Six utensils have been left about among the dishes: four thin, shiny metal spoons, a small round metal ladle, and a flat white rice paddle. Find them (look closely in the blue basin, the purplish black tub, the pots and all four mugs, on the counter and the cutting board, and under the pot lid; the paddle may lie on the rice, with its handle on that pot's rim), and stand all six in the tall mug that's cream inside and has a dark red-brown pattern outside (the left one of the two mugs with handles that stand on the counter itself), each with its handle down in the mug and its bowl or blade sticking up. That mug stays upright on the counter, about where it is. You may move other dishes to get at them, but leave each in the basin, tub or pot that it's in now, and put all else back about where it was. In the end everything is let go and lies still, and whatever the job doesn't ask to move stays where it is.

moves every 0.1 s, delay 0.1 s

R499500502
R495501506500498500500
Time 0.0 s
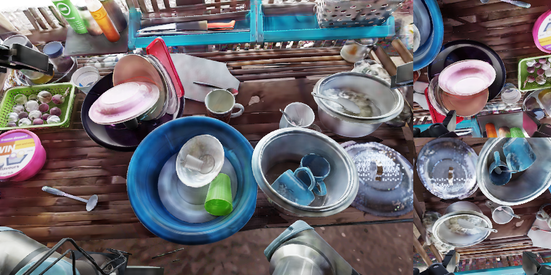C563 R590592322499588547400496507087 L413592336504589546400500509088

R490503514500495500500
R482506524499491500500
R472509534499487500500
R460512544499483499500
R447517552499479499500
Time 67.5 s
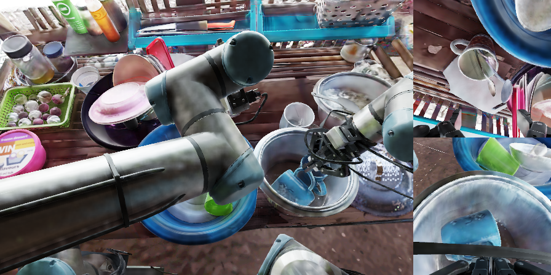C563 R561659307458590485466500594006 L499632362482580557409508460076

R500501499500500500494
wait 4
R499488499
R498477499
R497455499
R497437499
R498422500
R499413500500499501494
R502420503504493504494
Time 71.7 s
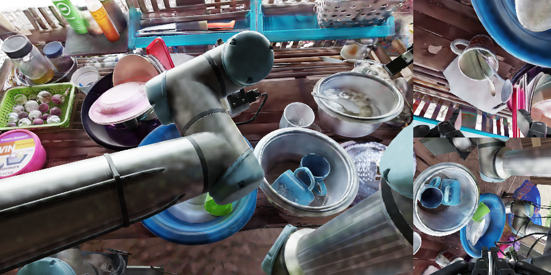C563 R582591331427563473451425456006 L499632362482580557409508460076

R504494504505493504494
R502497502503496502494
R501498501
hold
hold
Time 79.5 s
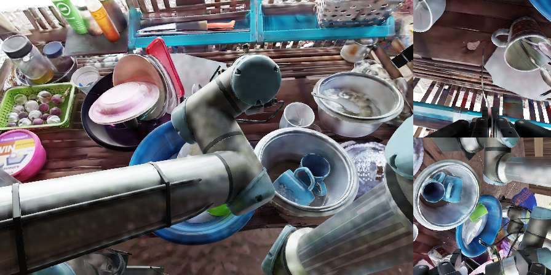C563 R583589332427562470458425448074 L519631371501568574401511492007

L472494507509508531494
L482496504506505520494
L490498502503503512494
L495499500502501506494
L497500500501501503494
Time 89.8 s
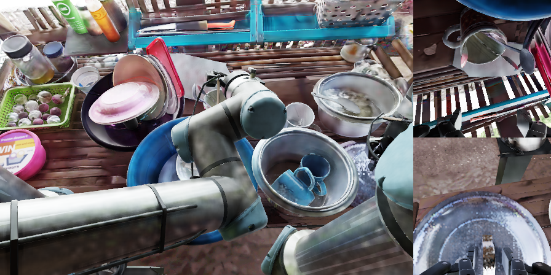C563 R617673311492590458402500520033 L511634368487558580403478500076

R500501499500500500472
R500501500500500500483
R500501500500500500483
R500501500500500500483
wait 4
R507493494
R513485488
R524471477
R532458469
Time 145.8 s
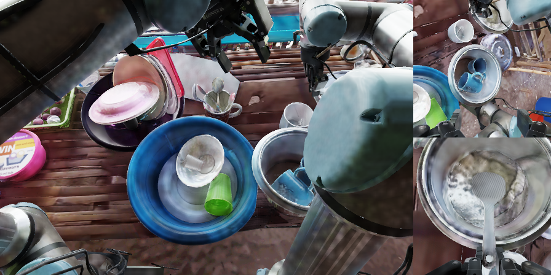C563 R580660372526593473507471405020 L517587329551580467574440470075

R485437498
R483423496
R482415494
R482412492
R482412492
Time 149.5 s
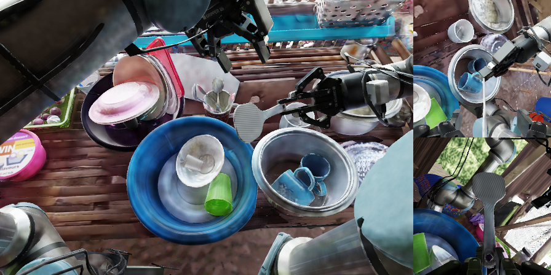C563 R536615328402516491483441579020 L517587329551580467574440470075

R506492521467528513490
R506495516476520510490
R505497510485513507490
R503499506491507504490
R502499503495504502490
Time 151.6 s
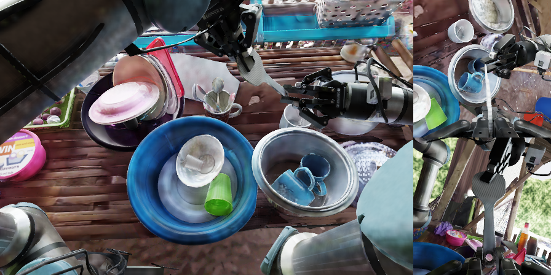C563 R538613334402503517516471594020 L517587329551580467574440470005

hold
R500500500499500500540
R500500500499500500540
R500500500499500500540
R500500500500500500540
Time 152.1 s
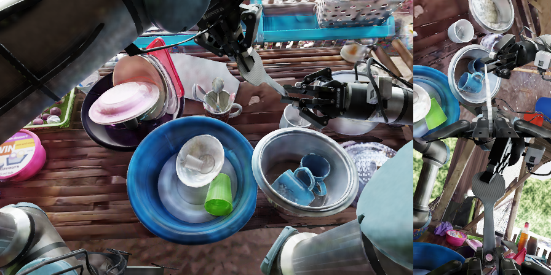C563 R538613334402503517516472595024 L517587329551580467574440470005

R500500500500500500540
R500500500500500500533
R500500500500500500519
R500500500500500500514
R500500500500500500508
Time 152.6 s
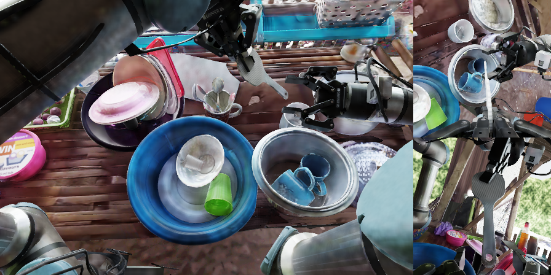C563 R538613334402503517516472595070 L517587329551580467574440469004

hold
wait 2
L500504503501501502496
L500516510502503508496
L499532519505507516496
L498549530507512525496
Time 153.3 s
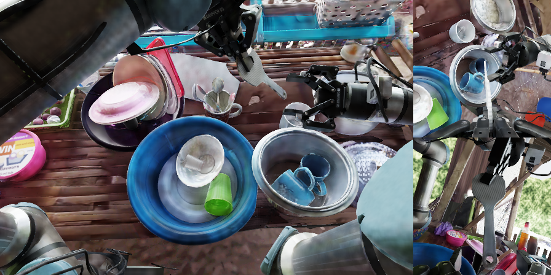C563 R538613334402503517516472595074 L517588330549581468575442469004

L494563539509517534496
L489572546511523541496
L484573551512528545496
L480569553511533547496
L480559553510535547496
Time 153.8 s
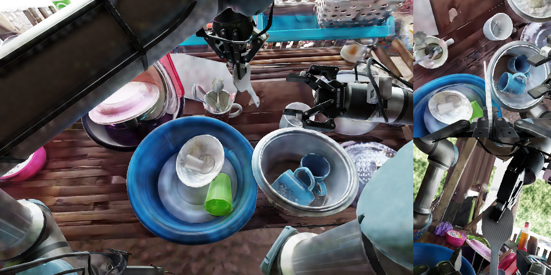C563 R538613334402503517516472595074 L515607342512595471582474450004

L481548550508535543496
L485535543506531537496
L490524533504524528496
L494514522502516519496
L497508513501510511496
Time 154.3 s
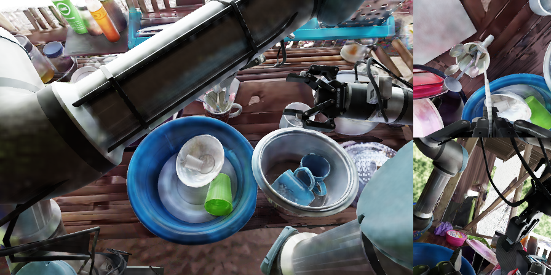C563 R538613334402503517516472595074 L509621356464592483564511424004

L499504507500505506496
L500502503500503503496
hold
hold
hold
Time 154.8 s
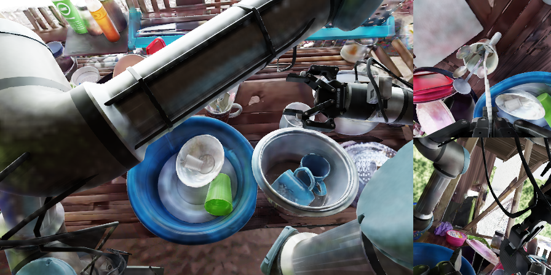C563 R538613334402503517516472595074 L509622358457589486559516421004

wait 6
L501506500499500499496
L501512501498500499496
L501518501497500498496
L501519501497500498496
L500521501
L500522501
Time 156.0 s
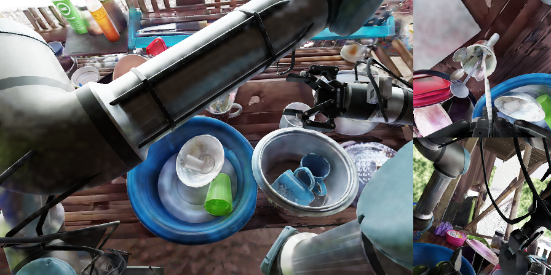C563 R538613334402503517516472595074 L509625358457589485558514420004

L500524500
L499525500
L499526500
L499526500
L499523500
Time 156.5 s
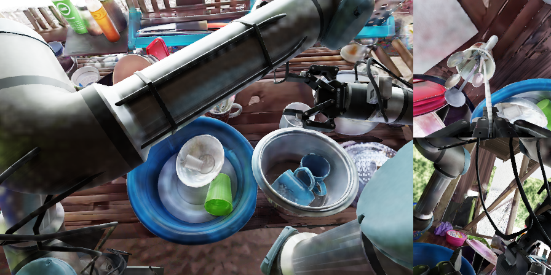C563 R538613334402503517516472595074 L510632358458589484558513420004

L499523500
L499523500
L499524500
L499525500
L499526500
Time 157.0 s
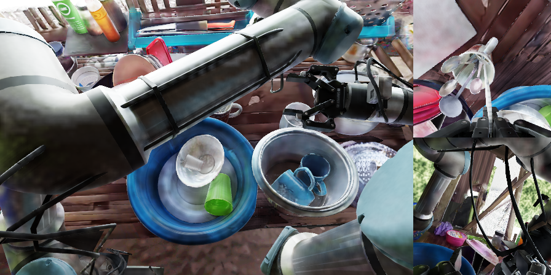C563 R538613334402503517516472595074 L510639358458589484558513420004

L499526500
L499521500
L499520500
L499521500
L499520500
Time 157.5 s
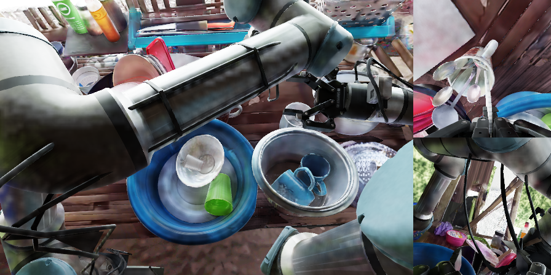C563 R538613334402503517516472595074 L510646358458589484558513420004

L499516500
L499511500
L499507500499500500524
L499504500499500500524
L499502500499500500524
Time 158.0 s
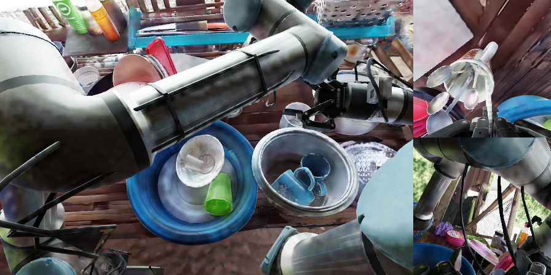C563 R538613334402503517516472595074 L510650358458589484558513420004

L499501500500500500524
L500500500500500500514
hold
hold
hold
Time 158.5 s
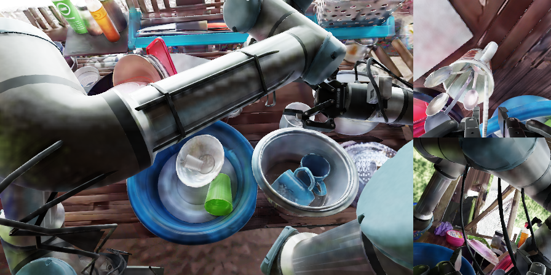C563 R538613334402503517516472595074 L509651358458589484558513419028

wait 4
L501489501
L503478502
L505458502
L507442503
L502428499500500500540
L498420495500500500540
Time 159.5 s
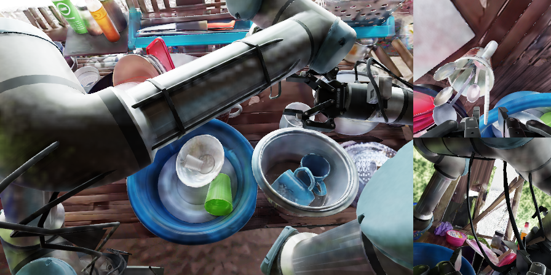C563 R538613334402503517516472595074 L510642359458589484558513419029

L491416489500500500540
L486413485500500500540
L483415483500500500535
L482418483500500500521
L484431485500500500507
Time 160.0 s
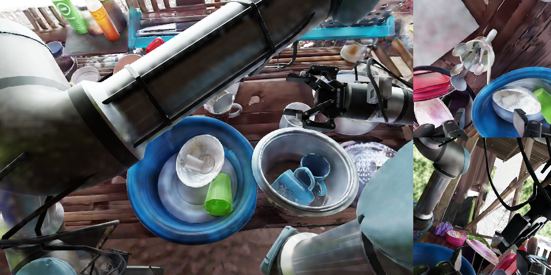C563 R538613334402503517516472595074 L508618356457589484558513419068

L486443487500500500507
L490461491
L494475494
L496486496
L498492498
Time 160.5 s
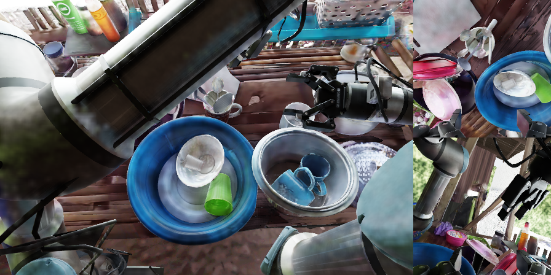C563 R538613334402503517516472595074 L504603353457589484558513419075

L499495499
L500497499
L500498499
hold
hold
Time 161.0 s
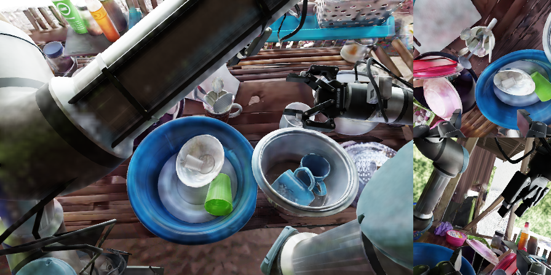C563 R538613334402503517516472595074 L504601353457589484558513419076

hold
hold
hold
hold
hold
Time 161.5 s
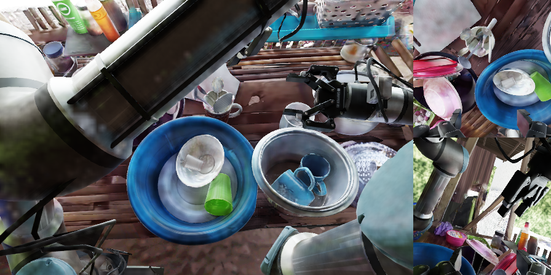C563 R538613334402503517516472595074 L504601353457589484558513419076

hold
hold
hold
hold
hold
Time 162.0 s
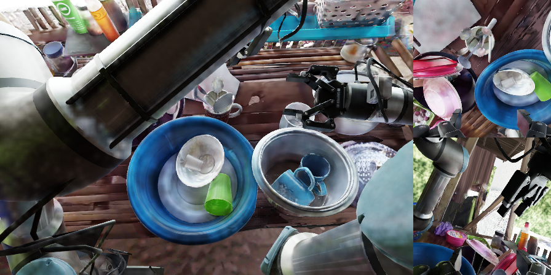C563 R538613334402503517516472595074 L504601353458589484558513419076

done
